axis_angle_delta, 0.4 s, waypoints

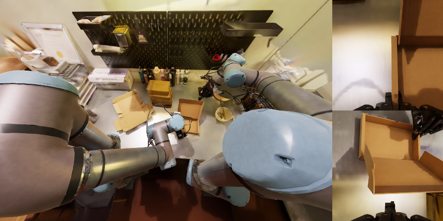R 520 -214 177, -10 35 -93, 9 94 34, 0. L 335 -41 27, 26 -2 -97, -9 -100 0, 8. Camera 76 1 748, 49 5 -87, 7 -100 -2

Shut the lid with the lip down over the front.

right position: -4.3 1.5 -0.6; rotation: 0.98 0.18 0.04 0.2; gripper: 0.0
left position: -0.1 0.0 -0.1; rotation: 0.45 0.88 0.14 0.4; gripper: 0.0
